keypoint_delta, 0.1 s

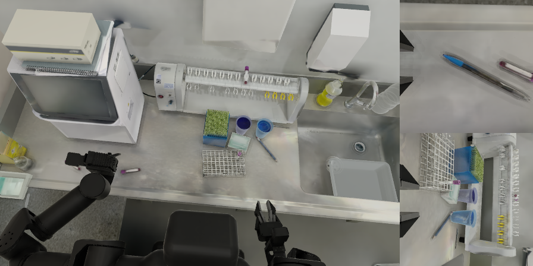R 247 1044 173, -7 27 96, 100 0 7, 29. L -358 1103 323, -15 98 12, 13 -10 99, 32. Camera 1159, 1 91 41, 100 -1 0

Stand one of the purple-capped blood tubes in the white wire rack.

R500500500495500500504500500 L506495507520505491531502490
